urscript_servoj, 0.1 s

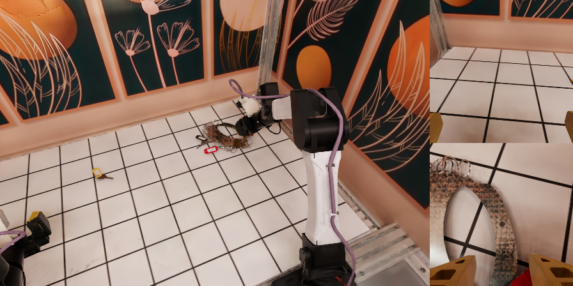R joints -14 127 86 -10 -23 -25, 541 -388 38, 65 22 -73, 31 -95 -1, 40. L joints 1 87 11 65 -3 -3, 360 323 119, 98 9 -20, 10 -99 4, 93. Camera -121 1 719, 65 -27 -71, -39 -92 0
servoj([-0.2468, 2.2231, 1.4993, -0.1811, -0.4031, -0.4383]) # right
rq_move(145) # right
servoj([0.0251, 1.5261, 0.1913, 1.1421, -0.0610, -0.0585]) # left
rq_move(0) # left

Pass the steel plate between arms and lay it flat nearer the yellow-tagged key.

servoj([-0.2466, 2.2940, 1.5361, -0.1486, -0.4200, -0.4586]) # right
